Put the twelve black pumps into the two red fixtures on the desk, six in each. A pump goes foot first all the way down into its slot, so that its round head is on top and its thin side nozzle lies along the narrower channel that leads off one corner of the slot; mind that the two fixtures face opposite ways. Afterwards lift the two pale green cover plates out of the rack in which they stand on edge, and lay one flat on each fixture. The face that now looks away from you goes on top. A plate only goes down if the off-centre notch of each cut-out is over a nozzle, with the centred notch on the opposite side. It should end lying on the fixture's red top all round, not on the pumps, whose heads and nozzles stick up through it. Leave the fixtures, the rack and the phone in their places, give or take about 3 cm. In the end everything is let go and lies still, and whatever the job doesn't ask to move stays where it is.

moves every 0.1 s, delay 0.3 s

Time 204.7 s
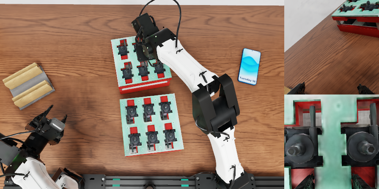C571 R504708362494590544599501511036 L433686298544524587568554450048

hold
hold
hold
hold
R500499500500500500514
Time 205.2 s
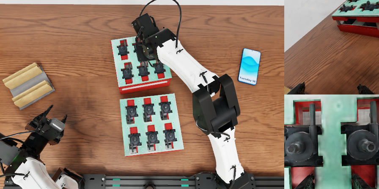C571 R504708361494590543599502511036 L433686298544524587568554450048

R500499500500500500508
R500499501500500500505
hold
R499499501
R498498502
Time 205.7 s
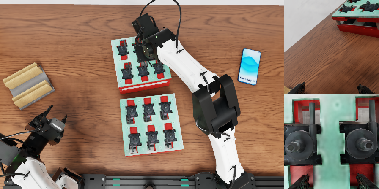C571 R505708361494590543599501511046 L433686298544524587568554450048

R498499501
R498498502
R498497502
R498494501
R498490501
R498486500
R497482500
R497482500
R497482500503499502500
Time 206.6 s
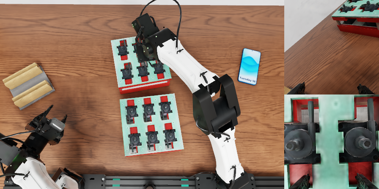C571 R505707361495591542599501511045 L433686298544524587568554450048

R497483499503499502474
R497484498503499502474
R500488497503500500468
R502492498502500499480
